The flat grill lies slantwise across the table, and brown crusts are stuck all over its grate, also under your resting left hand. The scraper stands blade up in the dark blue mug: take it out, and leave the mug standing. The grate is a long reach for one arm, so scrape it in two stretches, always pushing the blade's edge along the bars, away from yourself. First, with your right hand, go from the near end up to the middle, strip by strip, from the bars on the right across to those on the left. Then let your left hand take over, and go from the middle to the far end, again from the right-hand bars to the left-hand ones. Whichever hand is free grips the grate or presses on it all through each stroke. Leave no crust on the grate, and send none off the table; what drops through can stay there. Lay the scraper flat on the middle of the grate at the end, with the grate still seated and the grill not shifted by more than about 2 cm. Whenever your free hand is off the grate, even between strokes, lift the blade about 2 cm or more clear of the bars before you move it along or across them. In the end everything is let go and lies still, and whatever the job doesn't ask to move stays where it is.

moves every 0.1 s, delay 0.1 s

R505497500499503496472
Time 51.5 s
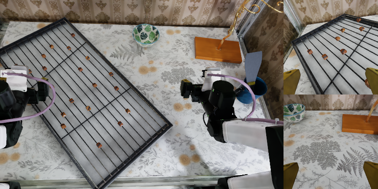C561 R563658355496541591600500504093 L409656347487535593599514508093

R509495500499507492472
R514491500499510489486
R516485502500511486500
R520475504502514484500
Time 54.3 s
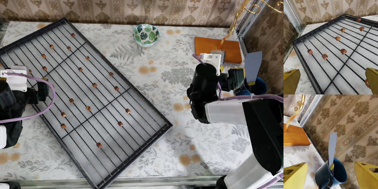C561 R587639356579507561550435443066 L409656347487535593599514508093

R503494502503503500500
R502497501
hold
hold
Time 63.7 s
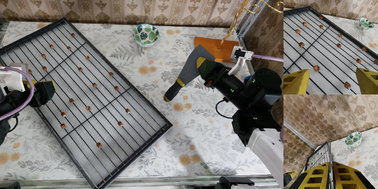C561 R547617346442510581566565539002 L429646338532543584593466482065

R452485486506474511499 L537459489501518475500
R453483487504474510499 L539457489503519476500
R453479488504474510499 L541456489505520476500
R453477489504474509499 L541462488504520476500
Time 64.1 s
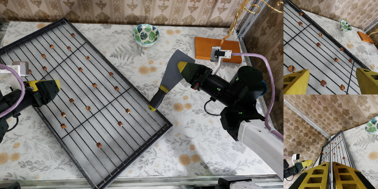C561 R533622344424509565548574546002 L438641335551536578580446473065

R453475490504474509499 L541469486503521476500
R454476490504475508499 L538472484502521476500
R455479489503475508499 L536475481501520477500
R456482489502475508499 L536470479503520477500
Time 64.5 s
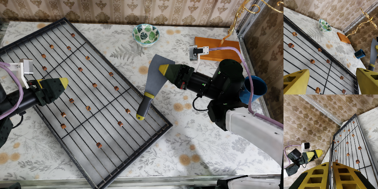C561 R518625342411509544532582548002 L448635332569522569561430462065

R456484489501475508499 L535464479506520477500
R470480490504481507499 L525469484506516483500
R473480490504483507499 L521470483507515485500
R475479491505484507499 L519470482507514486500
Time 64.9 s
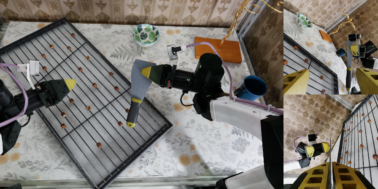C561 R506628340404508525519587545002 L456630329581507559540420455065

R473482492504483506499 L521474480506514487500
R479482492505487505499 L516480484505511490500
R485483495505490505499 L513487488502509492500
R488484498506492505499 L510495491498507494500
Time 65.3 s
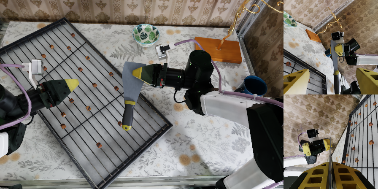C561 R499629339401506513512590542002 L461625326586496551526418449065

R488486501506492504499 L510500492495507495500
R491485499506494504499 L508500493497506497500
R492484498507494504499 L508501494497505497500
R492484498507494504499 L508501494497505497500
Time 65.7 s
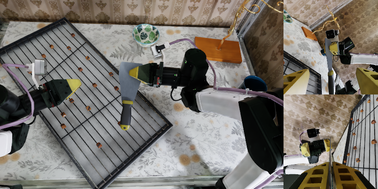C561 R497631340401506509509591540002 L463625326587494548520414453065

R490486499506494504499 L509503494496505497500
R490487500505494504499 L508503495496505497500
R490486499506494503499 L507503495496504497500
R493484498507495503499 L506501495498504498500
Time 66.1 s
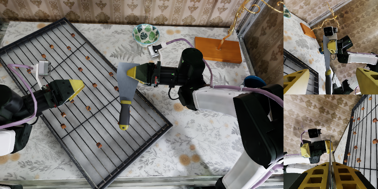C561 R495632341400506507508592539002 L465627325588494546517411457065

R495483497507496503499 L504499495500503499500
R496484497507496503499 L503498496
R496485497507497503499 L503497496
R496484497507497503499 L503497496
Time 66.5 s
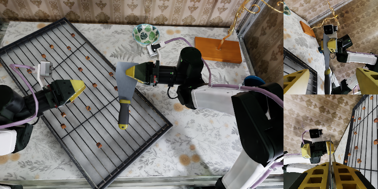C561 R494632341400505506507592539002 L465628325589494546516410459065

R496484497507497503499 L503498496
R497485497506497503499 L503498496
R499489498505498502499 L502498497
R500493499503499502499 L501499497
R500496499
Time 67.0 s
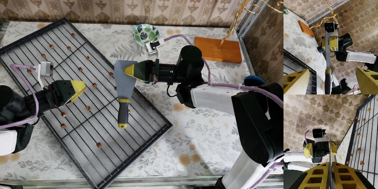C561 R493629341400503503504590543002 L466627324589494544515411457065

R500498500
hold
hold
hold
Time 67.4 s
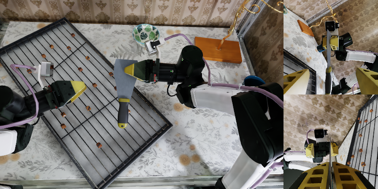C561 R493628341400501503503589545002 L466627324590494544514411457065

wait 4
L511503504500504500500
L522506508500508500500
L531507511500511500500
L533501514502512500500
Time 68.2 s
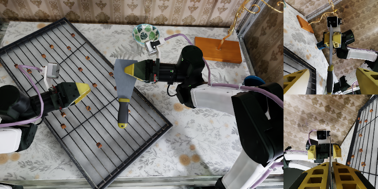C561 R493628341400501503503589545002 L470631324592496539513409460065

L533494513505511499500
L534493511505510499500
L532493509504509499500
L528493508503508500500
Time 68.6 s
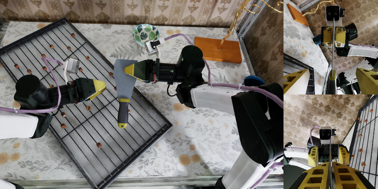C561 R493628341400501503503589545002 L481632327596495527507410458065

L523494508502506500500
L516497508501503500500
L514501507500503501500
L513503508
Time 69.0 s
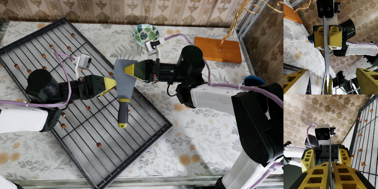C561 R493628341400501503503589545002 L488630328598494520504411455065

L513501509499502501500
L513501509499502501500
L512502509
L512503509498502502500
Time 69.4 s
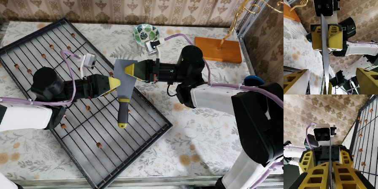C561 R493628341400501503503589545002 L491629328598493517502411454065

L512503509498502502500
L509503509
L506504507
L504504506
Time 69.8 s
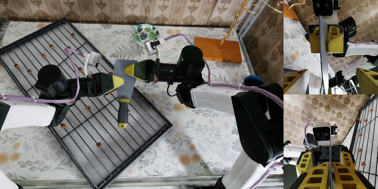C561 R493628341400501503503589545002 L493629329599494516501411455065

L504504506
L504504506
L504503506
L503503506
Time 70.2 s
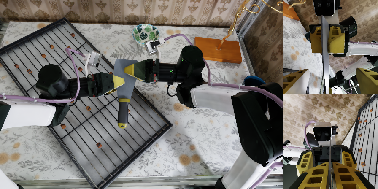C561 R493628341400501503503589545002 L493629330599494516502411455065

L502502504
L501501502
hold
hold
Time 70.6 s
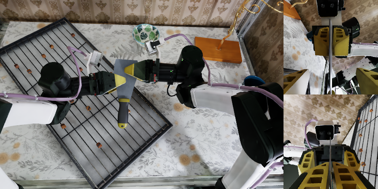C561 R493628341400501503503589545002 L494630331599495516503410456065

hold
hold
L500499500501500499460
L500499500501500499460
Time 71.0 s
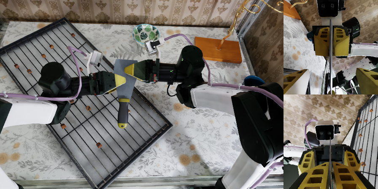C561 R493628341400501503503589545002 L494630331599495516503410456056

L500499500501500499460
L500497500501500499474
L500497499501500499485
L500497500
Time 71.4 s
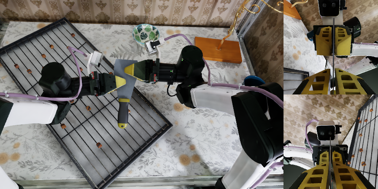C561 R493628341400501503503590544002 L494631331599496515503410456003

L500497500
L500497500
L500497500
L500497500
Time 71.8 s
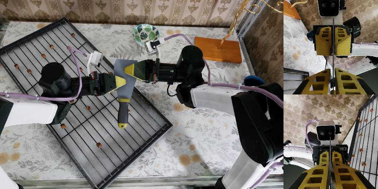C561 R493628341400501503502590544002 L494631331599495515503410456002

L500498500
L500498500
L500498500
L500498500
L500498500
L500498500
R500500499500500499540 L500498500
R501500499501500500540 L500498500
R516498497501504500540
R531496496501508500539
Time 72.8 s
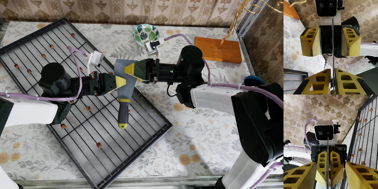C561 R493629340400502503503590544044 L494630330599495515502410456002

R534491495502509501531
R540483498505511501512
R541482498506511501500
R541494493505511497500
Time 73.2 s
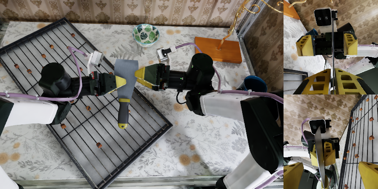C561 R503632339401505511509592539079 L494630330599495515502410456002

R540504490504510493500
R526502492503507493500
R518500491505505493500 L498500502499495499498
R514500490506503493500 L497501504497491498498
